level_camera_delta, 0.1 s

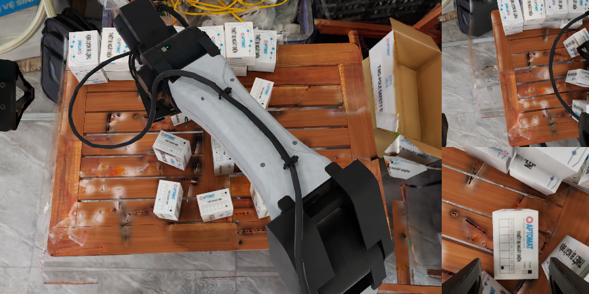R -79 612 300, -12 95 30, 93 0 37, 51. L -267 397 205, 5 88 47, 100 0 -10, 98. Camera 703, 0 95 33, 100 0 0

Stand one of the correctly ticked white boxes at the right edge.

R502531507498506499499 L500500500
